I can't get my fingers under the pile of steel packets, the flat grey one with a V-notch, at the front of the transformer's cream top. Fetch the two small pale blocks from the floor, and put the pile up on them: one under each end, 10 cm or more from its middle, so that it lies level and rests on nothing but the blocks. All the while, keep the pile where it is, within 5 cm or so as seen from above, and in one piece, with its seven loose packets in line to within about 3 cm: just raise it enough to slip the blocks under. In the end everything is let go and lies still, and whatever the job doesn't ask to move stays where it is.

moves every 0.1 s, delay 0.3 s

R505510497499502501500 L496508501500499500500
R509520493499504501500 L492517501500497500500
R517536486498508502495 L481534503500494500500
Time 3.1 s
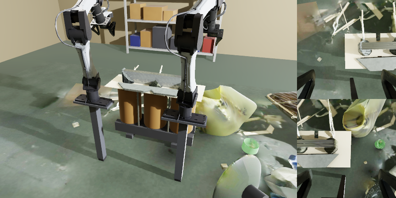C529 R576565513513589544595502468098 L438563560516587546594500466098

R523545479499511503495 L473544502502491500500
R525552476498513504493 L468555501501490500495
R524557476498513504500 L468560500501490499495
R523559477498513505494 L468563501500491499495
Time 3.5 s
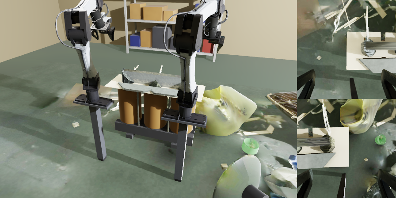C529 R580576511513591539593503462095 L434572562514588546596500471098

R522559477498513505500 L468563501500491499500
R522559478498513505494 L469563502500491499500
R521561479498513505500 L469563502500491499500
R520566479497513506494 L469566502499491499500
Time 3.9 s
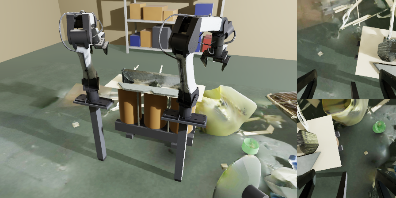C529 R589598502515593532584505446087 L422595563507588547599500486092

R519567479496514507500 L469569501497491498500
R518568479496514507494 L469569500497491498494
R518568478496515507500 L469568501498491498494
R516568477495516507495 L470568500498491498495
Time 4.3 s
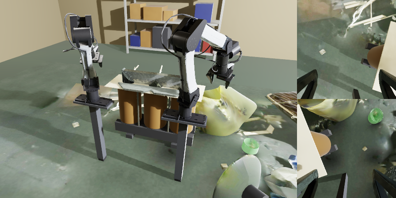C529 R598620496516595528575506434080 L411617566500587549600501499091

R516569477494517507500 L470569500497490498500
R515569477494517507495 L470570500497490498500
R515570476494518507500 L469570500497489498500
R514570476494518507495 L468570498497488498495
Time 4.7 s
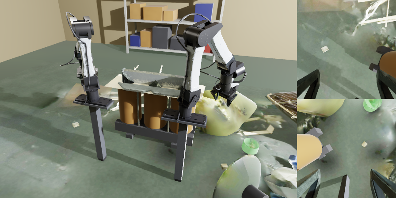C529 R604643490514597522564509424073 L399641568494587549599501512084

R513570477494518506500 L466569501498487498495
R517569479494518505495 L461565508500487499500
R524566482494518503500 L459563511501486500500
R526567484495518502495 L459564510501486501500
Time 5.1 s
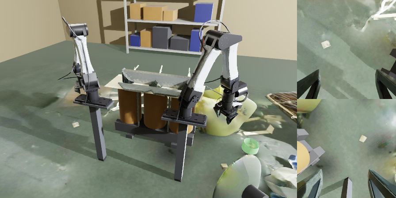C529 R607669483508599515550509414067 L390666567490589545597499522080

R524568484495518502500 L459565509500486501500
R521569483494518502495 L459566508500486501493
R520570483494518502500 L458566508501486501493
R520561485495516501500 L459563508501486501495
